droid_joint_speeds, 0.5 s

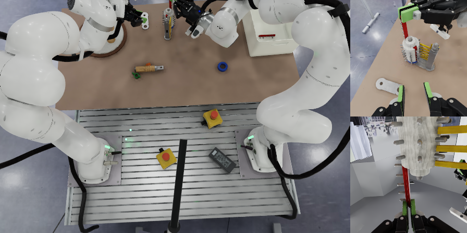R joints -26 31 54 -123 145 124 0, 619 -6 186, 63 76 15, -77 64 0, 8. L joints -38 -4 16 -133 -66 152 99, 550 137 153, 33 -63 -71, -89 -46 0, 40. Camera -219 21 1083, 29 -1 -96, -6 -100 -1

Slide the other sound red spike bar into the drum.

[0.03, 0.05, -0.04, 0.00, -0.02, -0.03, -0.03, 1.00, 0.00, 0.00, 0.00, 0.00, 0.00, 0.00, 0.00, 0.54]
